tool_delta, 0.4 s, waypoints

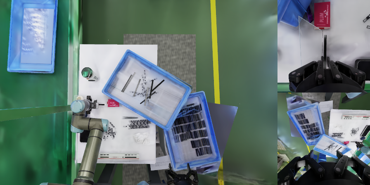R 203 888 -329, 2 88 48, -100 1 2, 88. L -358 1314 -39, 0 100 0, -1 0 -100, 15. Camera 1323, 0 100 4, 100 0 0

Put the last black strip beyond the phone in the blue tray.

L500500502500500500499
